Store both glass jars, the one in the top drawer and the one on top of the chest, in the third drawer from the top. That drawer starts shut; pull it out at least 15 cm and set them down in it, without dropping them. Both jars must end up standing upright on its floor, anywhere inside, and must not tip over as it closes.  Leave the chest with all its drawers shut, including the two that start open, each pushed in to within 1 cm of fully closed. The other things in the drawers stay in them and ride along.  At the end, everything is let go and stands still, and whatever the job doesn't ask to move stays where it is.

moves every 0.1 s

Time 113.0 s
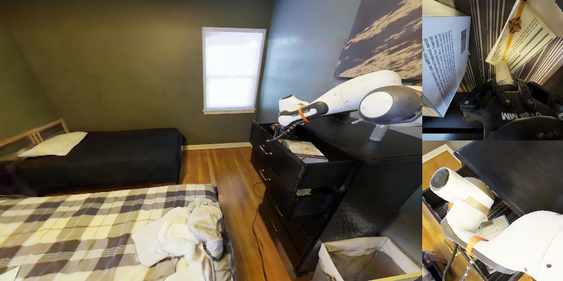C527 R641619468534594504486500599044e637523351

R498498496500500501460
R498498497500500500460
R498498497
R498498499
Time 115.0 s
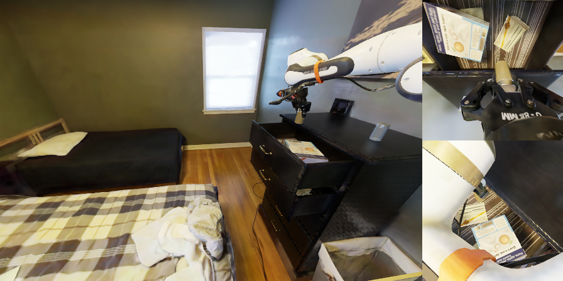C527 R636562457536593506488498599044e635504335

R494499500497497502490
R494503501497498502490
R494503501497498502490
R495502502497498502490
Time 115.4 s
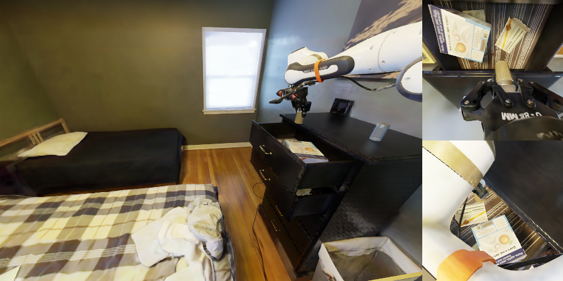C527 R635562456535594505487499599044e635504335

R498501504
R499500505
R501500504
R501500502
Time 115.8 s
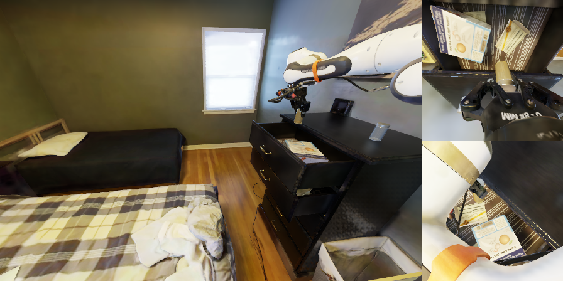C527 R634563457534594504486501599044e634505337

hold
hold
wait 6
R503499496500498500490
R506499494500495500490
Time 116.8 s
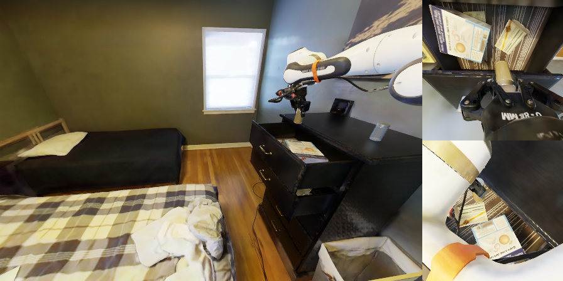C527 R635563457534594504485501599044e635505337

R513499489500490500490
R519499484501486500490
R526499478501480500490
R531499472501477501490
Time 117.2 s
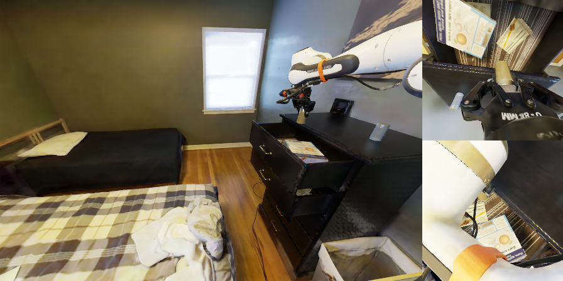C527 R640562456533594508472502596044e637501332

R533499466501474501490
R534500462501472501490
R533500459501471500490
R531501458501470500490
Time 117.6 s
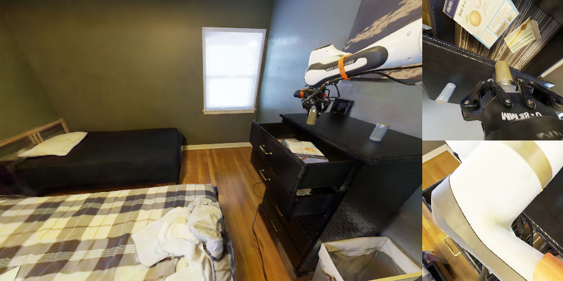C527 R651561450529594516447502585044e641492319

R530502458502470500490
R530502459502470500490
R531502460502471499490
R530502461502471499490
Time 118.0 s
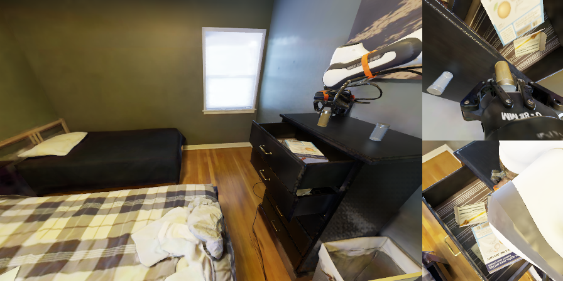C527 R661561441522595524425501566044e643486306

R527502464502473499490
R524502467502475499490
R519505473502479499490
R514508477502482499490
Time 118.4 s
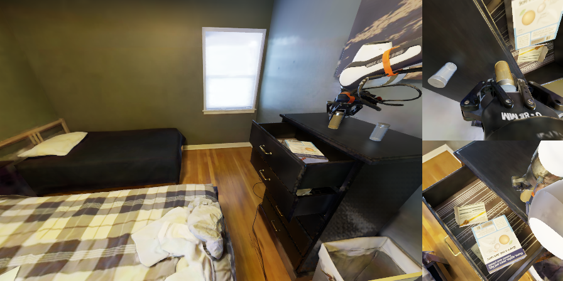C527 R669561433515595528412501547044e644484297

R509513483503487499490
R505517487503491499490
R502519491502494499490
R500520493502496499490
